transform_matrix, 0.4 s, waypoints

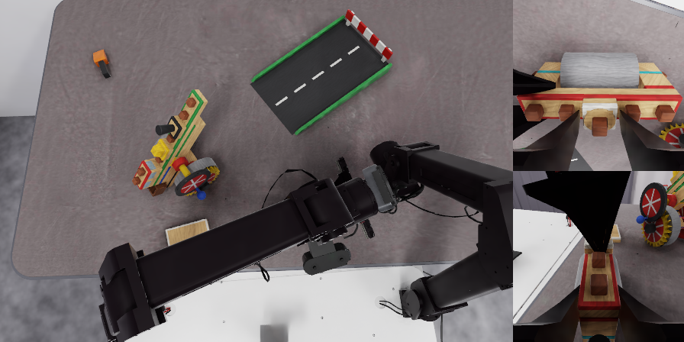R 197 -108 82, -24 94 -26, 97 24 0, 31. L 185 -50 115, 21 4 -98, -25 97 -1, 39. Camera 76 32 765, 30 -1 -95, -5 -100 0
right matrix: -0.066 0.970 -0.236 0.197 0.252 0.245 0.936 -0.108 0.965 0.002 -0.261 0.082; gripper: 0.031
left matrix: -0.945 -0.251 0.210 0.185 -0.248 0.968 0.042 -0.050 -0.213 -0.013 -0.977 0.115; gripper: 0.039

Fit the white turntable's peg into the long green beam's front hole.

right gripper: 0.000
left matrix: -0.948 -0.247 0.202 0.185 -0.243 0.969 0.042 -0.051 -0.206 -0.009 -0.978 0.128
